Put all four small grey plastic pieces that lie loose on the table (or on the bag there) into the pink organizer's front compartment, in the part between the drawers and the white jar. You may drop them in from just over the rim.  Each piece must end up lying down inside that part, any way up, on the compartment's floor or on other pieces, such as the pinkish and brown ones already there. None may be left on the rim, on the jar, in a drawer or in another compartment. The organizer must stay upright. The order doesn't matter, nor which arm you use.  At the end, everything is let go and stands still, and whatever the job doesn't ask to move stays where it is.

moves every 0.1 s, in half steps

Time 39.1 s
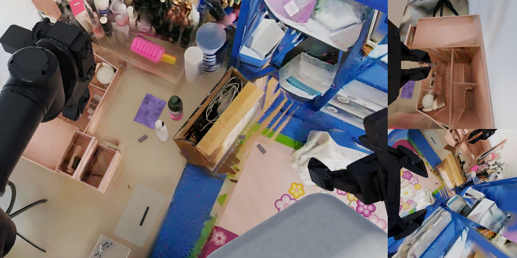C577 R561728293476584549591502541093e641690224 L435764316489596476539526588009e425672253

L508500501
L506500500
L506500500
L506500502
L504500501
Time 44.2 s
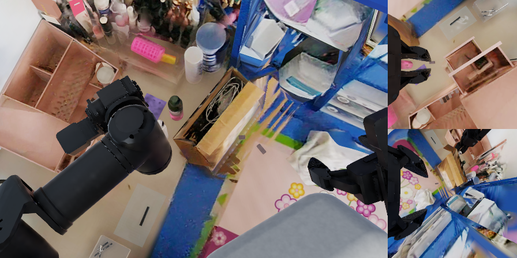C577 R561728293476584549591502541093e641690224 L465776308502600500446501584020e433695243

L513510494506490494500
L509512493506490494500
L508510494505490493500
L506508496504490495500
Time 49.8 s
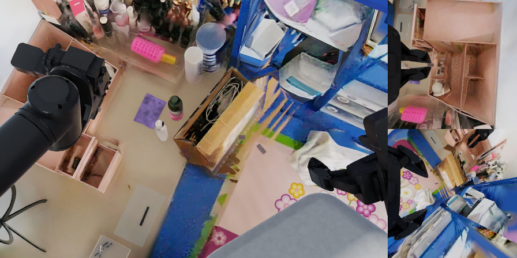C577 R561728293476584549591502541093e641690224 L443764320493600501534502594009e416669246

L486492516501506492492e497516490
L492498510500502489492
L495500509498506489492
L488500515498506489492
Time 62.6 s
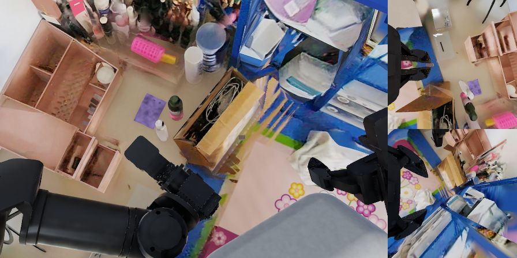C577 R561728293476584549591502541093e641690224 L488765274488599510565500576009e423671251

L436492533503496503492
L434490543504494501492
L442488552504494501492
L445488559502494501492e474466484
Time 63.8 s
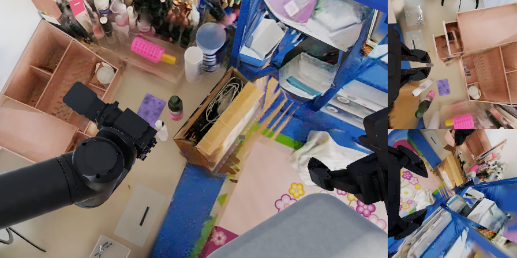C577 R561728293476584549591502541093e641690224 L462763299489599507559500581009e412662243

L456492571498490495492
L473492548499494497492
L473492548499494496492
L470494555496494492492e508516503
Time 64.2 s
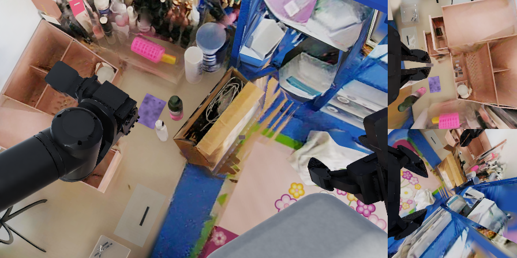C577 R561728293476584549591502541093e641690224 L456763308492600504555501584009e412663244

L453492573498490493492e511522506
L476496545498492493492
L472498532498490493492
L469500529496492492492
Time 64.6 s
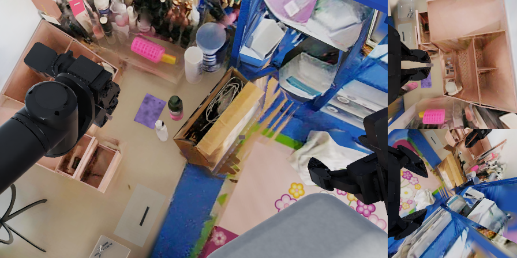C577 R561728293476584549591502541093e641690224 L449763316497600501550501587009e414666245

L460500535496490492492e510522501
L476498526498494493492e509526499
L483502513498492493492
L482502509499494496492
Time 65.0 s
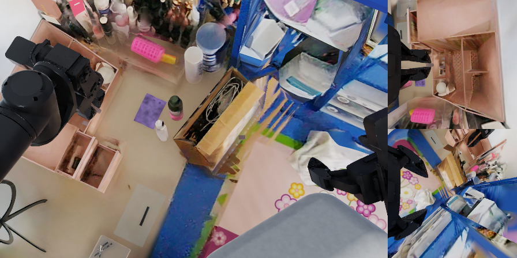C577 R561728293476584549591502541093e641690224 L443764319502600498545501589009e415669244

L480500508499494496492
L485500505499496496492e503518492
L483500505499496497492e503520492
L488500504499496496492
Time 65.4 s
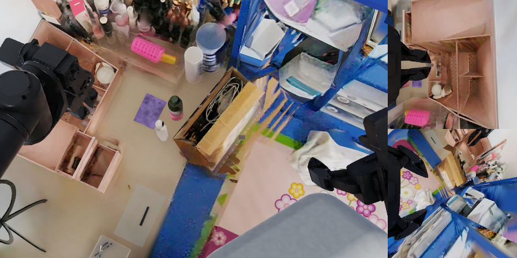C577 R561728293476584549591502541093e641690224 L440765319504600497543501590009e415671243

L487498506499496496492
L489498507
L494498506
L502496507e503510497
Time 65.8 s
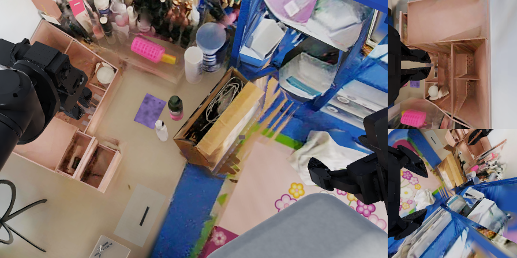C577 R561728293476584549591502541093e641690224 L437765319505600497542501591009e415672243

L504496506e503510497
L505496504
L502494505
L502494505
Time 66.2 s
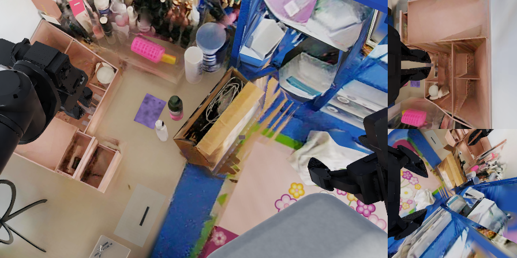C577 R561728293476584549591502541093e641690224 L438765320506600497541501591009e416673243

L502496505
L501496503
hold
hold
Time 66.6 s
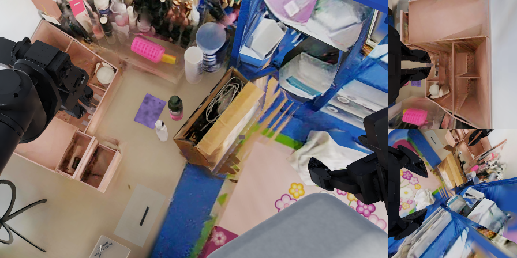C577 R561728293476584549591502541093e641690224 L438765320506600497542500591009e416673243

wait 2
L498514499
L500528500
L503542499
L504548495
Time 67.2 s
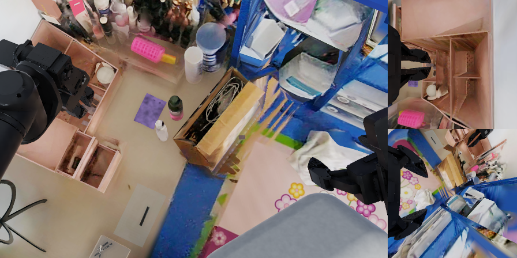C577 R561728293476584549591502541093e641690224 L438769321506600498542500591009e417675244

L502544494e517530500
L502536494e516530497
L506526496
L504520499
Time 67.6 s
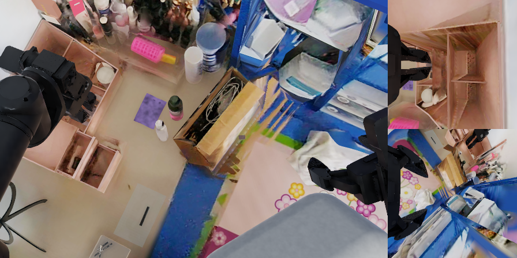C577 R561728293476584549591502541093e641690224 L438775320506600497542500591009e420679244

L502518501
L503518499
L503520497
L504522495
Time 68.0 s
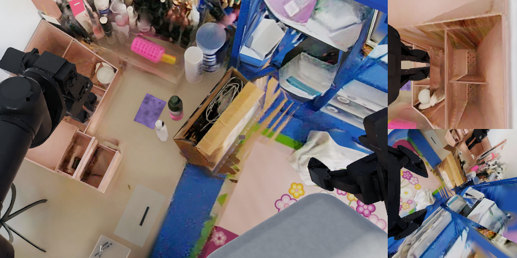C577 R561728293476584549591502541093e641690224 L438778321506600498541500591009e421680245

L504514495498500499514
L501508496498498499505
L501504496e504510495
L501504496e502510494
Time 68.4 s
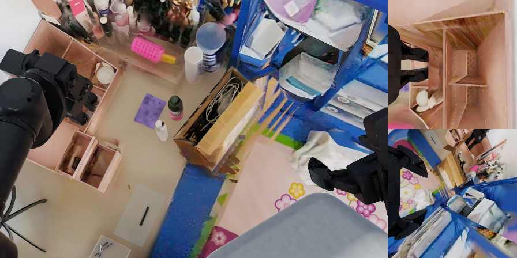C577 R561728293476584549591502541093e641690224 L437779320506600497541501591014e422681245

L507504498
L506502500
hold
hold
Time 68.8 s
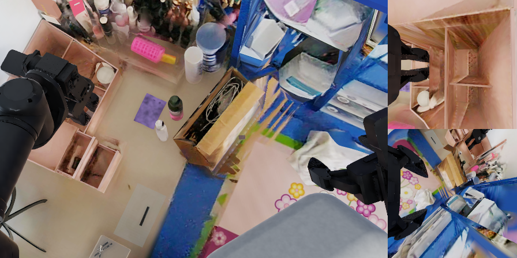C577 R561728293476584549591502541093e641690224 L438779320506600497541500591014e422681245

hold
hold
hold
L500474500
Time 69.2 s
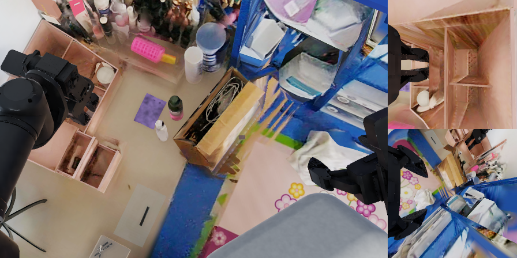C577 R561728293476584549591502541093e641690224 L438779320506600496541501591014e422681244

L498448499
L501426504
L500418506504500499500
L516418503506502500500
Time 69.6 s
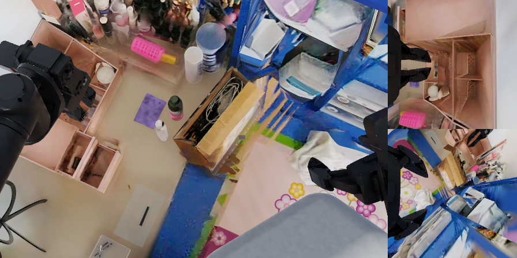C577 R561728293476584549591502541093e641690224 L439766320506600497541500591014e417677242

L528420499506502500500
L555420489506502500500
L567420485506502502500
L581428480508504503500
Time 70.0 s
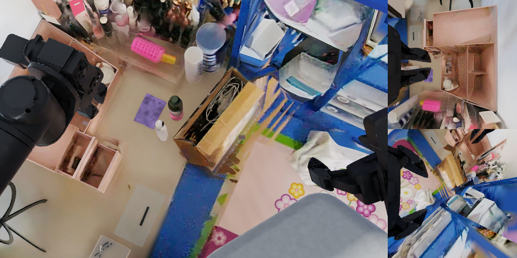C577 R561728293476584549591502541093e641690224 L449751317505600500541498591014e413674239

L586434479508502503500
L580448477506502502500
L574460481506504502500
L568468481e505478521
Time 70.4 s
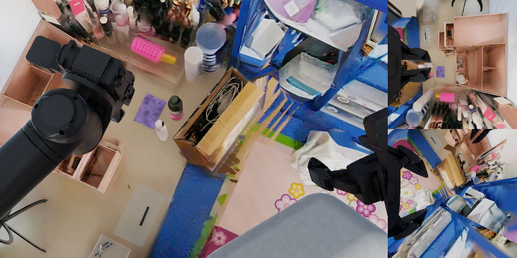C577 R561728293476584549591502541093e641690224 L464741313503600504541495591014e414674240

L569474478504504501507e508474526
L565474478505504504507
L567478477503504503505
L570484476
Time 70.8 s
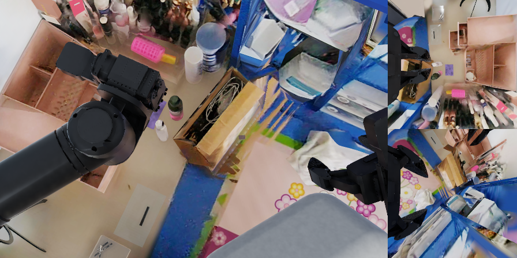C577 R561728293476584549591502541093e641690224 L477736309502600506542494590019e417671245

L572488476502504501500e524480536
L572490476502506501500e525476538
L567492479504506501500
L572498476
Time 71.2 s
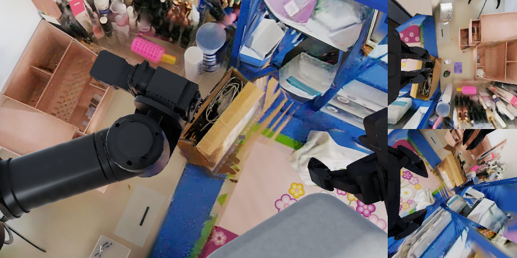C577 R561728293476584549591502541093e641690224 L491734305502600508544492589020e423669252

L571502474502504501500
L572508476e543484540
L570514476502504501500e546482539
L565514478504506501500
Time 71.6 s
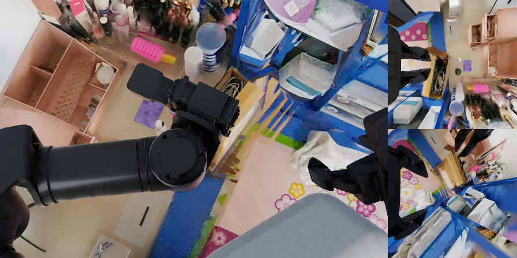C577 R561728293476584549591502541093e641690224 L505736301502599510545490589020e432668259

L565526478503506499500
L564536482
L557538482500502500500e549502523
L551544488503502499500e546504520
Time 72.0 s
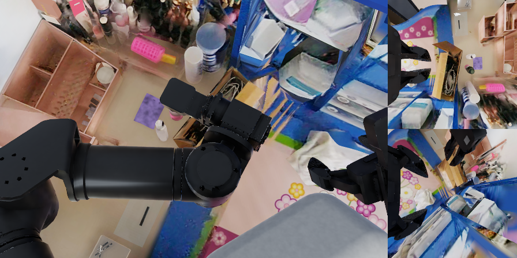C577 R561728293476584549591502541093e641690224 L518742298504599511547488587020e441671264

L544550496
L532550492502500501500
L527556495503500503500
L524566504
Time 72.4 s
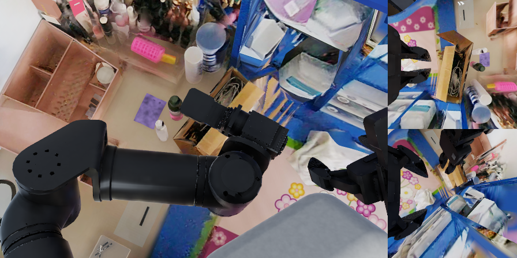C577 R561728293476584549591502541093e641690224 L525752298503599514547486587020e449675265

L520566503501498503500
L512566508505496504500
L507568515506496506500
L502568513504496508500
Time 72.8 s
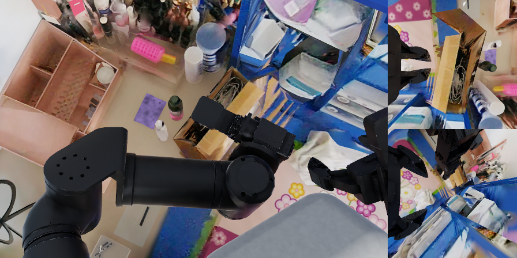C577 R561728293476584549591502541093e641690224 L527765301500598518546484587020e455682263

L501544509502496505500
L499536510502496505500
L497532514504496506500
L493532513504496508500e519526488
